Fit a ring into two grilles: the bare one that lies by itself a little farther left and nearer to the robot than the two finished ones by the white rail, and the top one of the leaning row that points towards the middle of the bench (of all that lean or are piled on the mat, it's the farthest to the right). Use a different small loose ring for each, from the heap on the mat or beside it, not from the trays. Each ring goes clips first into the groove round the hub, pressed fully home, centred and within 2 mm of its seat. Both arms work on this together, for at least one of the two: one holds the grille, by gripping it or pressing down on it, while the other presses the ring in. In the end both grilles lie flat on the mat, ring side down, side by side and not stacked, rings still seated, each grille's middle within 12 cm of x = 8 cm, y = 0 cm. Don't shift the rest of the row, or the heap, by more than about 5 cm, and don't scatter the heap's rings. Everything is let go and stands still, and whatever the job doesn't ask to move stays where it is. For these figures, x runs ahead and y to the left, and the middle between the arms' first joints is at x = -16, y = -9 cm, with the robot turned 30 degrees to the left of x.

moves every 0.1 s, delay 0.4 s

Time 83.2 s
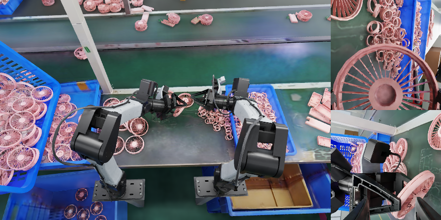C559 R523663364413531537539591516044 L509680360583554516555416498089

R519513493494500480500 L490505511518496528490
R519513493494500480500 L490504512519496527490
R519512493494500481500 L490504513519496527490
R519512492493500481500 L489505513518495528490
R518512492493500481500 L489506514518495528490
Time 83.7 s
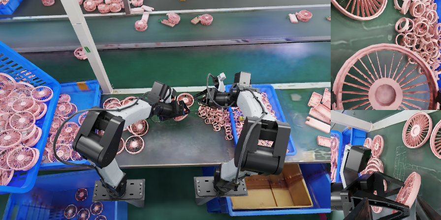C559 R527665365422550537559579518044 L510687359561575524579440485089

R518511492493499480500 L488509515518495529490
R518511492494499480500 L486513514517495529490
R519511492494500480500 L486513513516494529490
R519511492494500480500 L486518513514494523490
R519510492494500480500 L487523514512494517490
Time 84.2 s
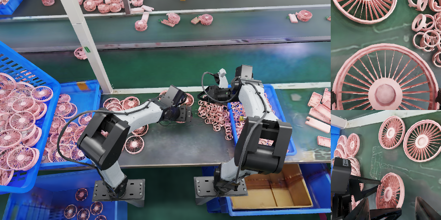C559 R532666367434565537574564519044 L512690358540584536591467476089

R520508493494500480500 L486523514509495511490
R521508493494500480500 L487521513508495507490
R521509493494500480500 L489512511506496504490
R522510492494500480500 L492503511506496503490
R522509492494500479500 L492502511505496502514
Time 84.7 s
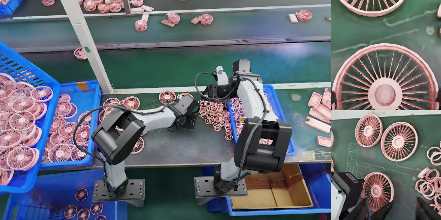C559 R537666369452579538588543522044 L511700358516588545596496473088

R523508492494500479500 L492502511505496502510
R523507493495500479500 L490503509504496503508
R523507492495500479500 L489502508504496504500
R524507492495501479500 L488489508503496504500
R524506493495501479500 L488475507503496504500
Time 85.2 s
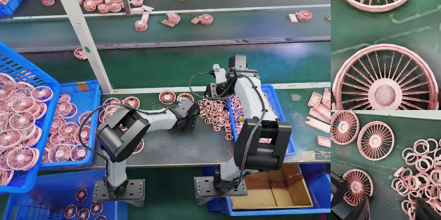C559 R541667371468587538594524524044 L511702359515587547596498473093

R523507495496501478500 L479467504504493506500
R521509496496500477500 L472459502507490507500
R515514497496500477489 L460461498509486510500
R512519498497501477489 L451469494510482513500
R511521496496502479493 L451481492508482514500
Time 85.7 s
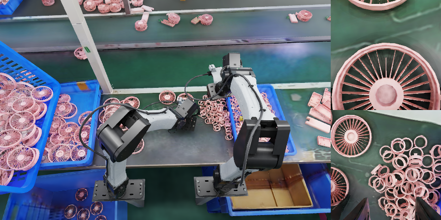C559 R546668372490592538596499526044 L510701358513588546596499473097

R509527495496503479500 L445488488507481516500
R507530496497503477500 L442487488508480516500
R506528496497504479500 L446485489509481515500
R507528497498504479500 L445482489510481515500
R510526500499505479500 L444481489510480515500
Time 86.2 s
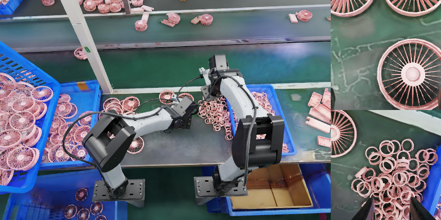C559 R545671374508591540593479531034 L501692356500585553598509484097

R511523498499505481500 L446482489510481515500
R513523498499505484500 L444482488510481516500
R516521497499506487500 L446483488510482515500
R518519497499506489500 L449484489510484515500
R518520497498505491500 L454488494509487513500
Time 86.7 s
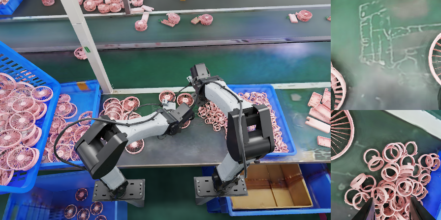C559 R539683376527587541584458534033 L485689349477581554597525504097

R518519496498505493500 L460492498508489511500
R518518495498504494500 L465494500508491509500
R518514493497504494500 L472492502507493507500
R517510491496504495500 L477493505507495506500
R516507490496504495500 L481493507507496504500
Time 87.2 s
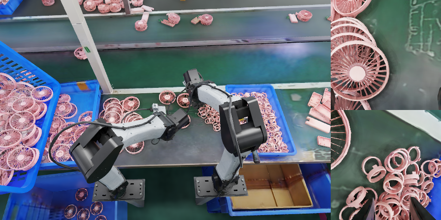C559 R540689379534584543581451532033 L473688344460575553591536518097

R516506489496503495500 L482495508507496504500
R516506489496503495500 L482495508507497505500
R516507488495503494500 L484495508506498505500
R517507487495504494500 L483496508506498505500
R517507487495504494500 L485495507506498505500
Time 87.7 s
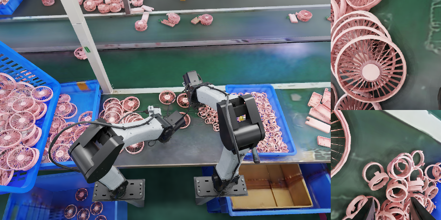C559 R540691380534583544581450531033 L468690344456573552590538522097

R517507487495504495500 L486493506505498505500
R517507487495503495500 L487491505505498505500
R516507487494503495500 L487491504505498506500
R516507487494503495500 L487491503505498506500
R516507487494503495500 L487491503505498506500
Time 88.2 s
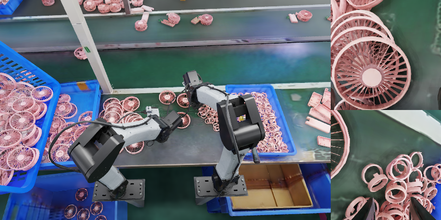C559 R540691380534583545581450530033 L467693345456573553590537523097

R516507487494503495500 L486491503504498506500
R516507487495504495500 L486491502504498506500
R516507487495504495500 L486491502504498506500
R516507486494503495500 L486491502504497506500
R516507487494503495500 L486491502504497506500
R516507487494503495500 L486491502504497506500
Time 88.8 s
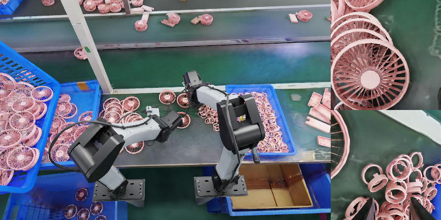C559 R540691380534583545581450531033 L467692346457573553590537523097

R516507487495504495500 L486491502504498506500
R516507486495504495500 L486491502504498506500
R516507486494504495500 L487492502504498505500
R516507487494503495500 L488492501504498505500
R516507487494503495500 L489492501503498505500
R516507486494503495500 L489492502503498504500
R516507487495504495500 L490492501503498504500
R516507487495504495500 L490492501503498504500
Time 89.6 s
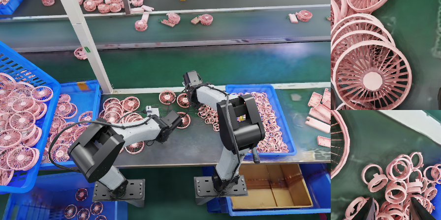C559 R540691380534583545581450531033 L466692346456572554590538524097

R516507487494503495500 L490492501503498504500
R516507487494503495500 L490492501503498504500
R516507487494503495500 L490492501503498504500
R516507487495504495500 L490492501503498504500
R516507487495504495500 L490492501503498504500
R515507487495503495500 L491493501503498504500
R514507487495503496500 L494495501502499502500
R513507488495503496500 L496497500
R513506489495503496500 L498499500
R517507486495503496500 L498499500
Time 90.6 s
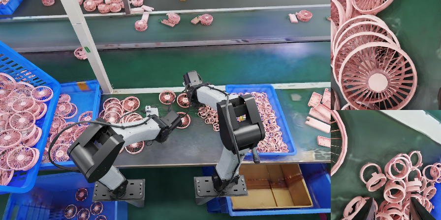C559 R540691380535582544581449530033 L465691346454570554588540525097

R520509483495503496500 L498500500
R521510481495503496500
R517506485497502496500
R513499491499502497500
R510495494
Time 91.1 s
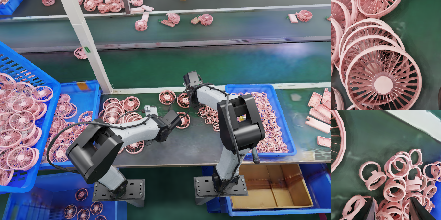C559 R542692379536583543581449531033 L464690347453569555588540526097

R508493497
R506493498500502498500
R504492500500502498500
R503491502500502498500
R503491502500502498500
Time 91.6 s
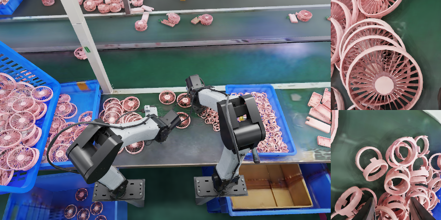C559 R544695376537584540580449532033 L464690346452569555588540526097

R504494499499502497500
R505498495498503497500
R506499494497503497500
R507499494498503497500
R507499495498503497500
R507499495498503497500
R507499495498503497500
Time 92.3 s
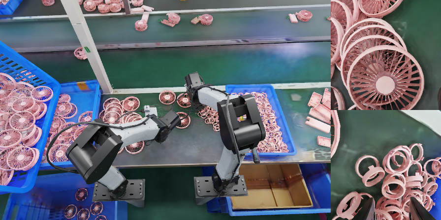C559 R543693378537583542580449531033 L463690346452569555588540526097

R507499495498503497500
R507499495498503497500
R507499495498503497500
R506500496498502498500
R505500497
R503500498
R503500499
R503500500
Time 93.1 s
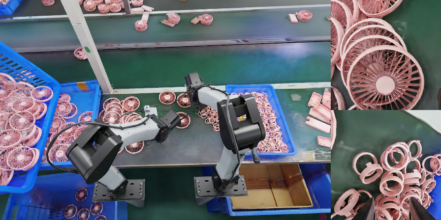C559 R543692378538583541580448531033 L463690346452569555588540526097

R502500500
R502500500
R502500500
R502500500
R502500500
R502500500
hold
R502502500501500500500 L499502499
R502505500 L497505499498500499500
R502507502 L495507500
R504509502 L496508502
R504509500 L500507501
R505510500 L501507502
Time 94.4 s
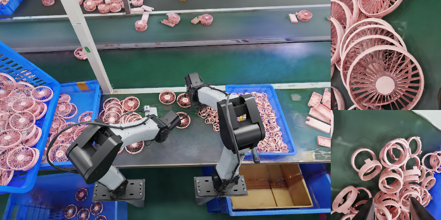C559 R544692377539583540580448531033 L463691346452569554588541526097

R504510500 L501509502
R504510499 L501508501
R504511499 L502507501
R504511500 L504505500
R503510499 L503505499
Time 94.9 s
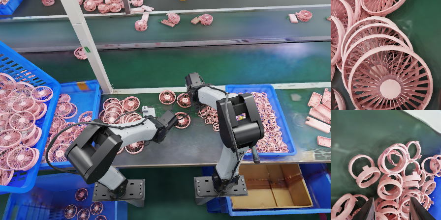C559 R544694379539582541580447529033 L461692347451569554587541527097

R503508498 L503506499
R502506497 L502506499
R502506497 L502506498
R501506496 L502506498
R501506496 L502505498
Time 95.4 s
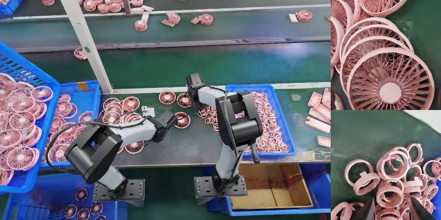C559 R545696380540582541580447529033 L461693347452569555588540527097

R501506496 L502505498
R501506496 L502505498
R501506496 L502505498
R501506496 L502505498
R501505496 L502505498
R501503498 L502505498
L502505498
L502504499
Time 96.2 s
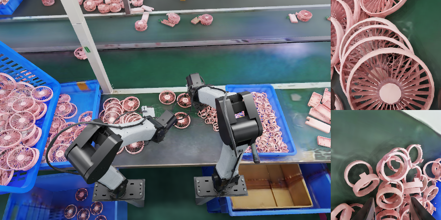C559 R545696380540582541580447529033 L461693348452568555588540527097

L501503499
L501503499
L501502500
L500502500
L500502500
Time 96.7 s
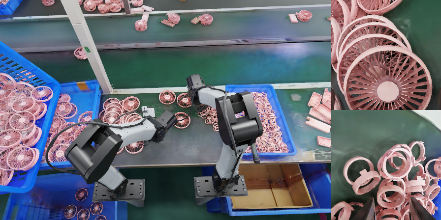C559 R546697379540582540579447530033 L461693347453570554588539526097

L500502500
L501502500
L501502500
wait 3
R501501501 L499503501
R501502502 L498505502
